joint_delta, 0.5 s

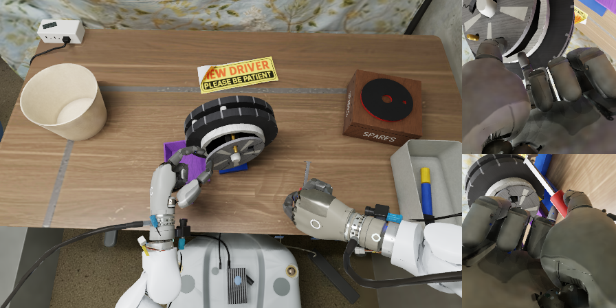R joints -103 -60 31 -146 -99 40 -13, 353 -159 167, 74 -6 -67, -15 -99 -8, 17, tips -33 -159 232, -31 -185 232, -9 -152 134, 12 -153 130, 32 -156 123. L joints 87 22 23 -118 25 -4 42, 439 64 188, 62 -74 -26, 78 62 11, 20, tips -51 154 226, -52 185 228, -23 155 128, -2 156 126, 18 165 120. Camera 163 4 823, 41 0 -91, 0 -100 0

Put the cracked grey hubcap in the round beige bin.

R499500502500499500499483t500500500i500500500 L488489513512508504503495t501501500i500499500
